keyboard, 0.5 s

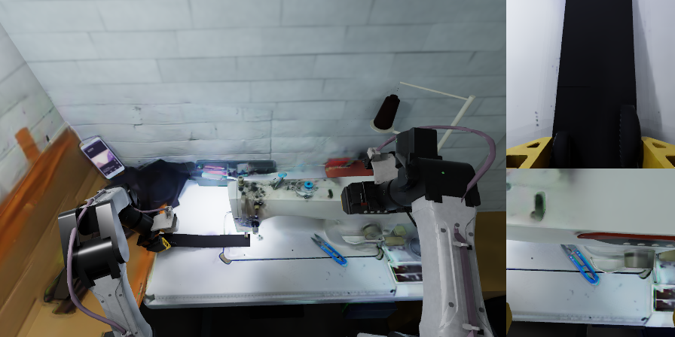R 269 511 371, -3 88 48, 100 0 6, 94. L -290 792 431, 52 85 1, 7 -3 -100, 46. Camera 821, -1 73 68, 100 1 0

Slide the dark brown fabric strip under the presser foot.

L> d12 r2 s37 q9 x3
